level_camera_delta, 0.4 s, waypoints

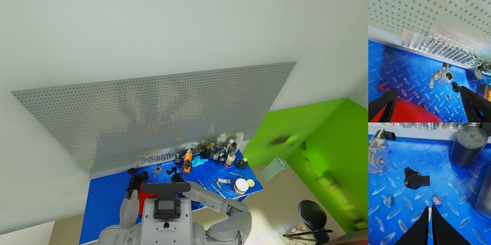R -53 1263 565, -26 71 66, 93 0 36, 5. L -311 1107 499, -3 60 80, 85 -40 33, 89. Camera 1318, 2 72 70, 100 -2 0

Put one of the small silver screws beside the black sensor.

R462520511500509501495 L500503500
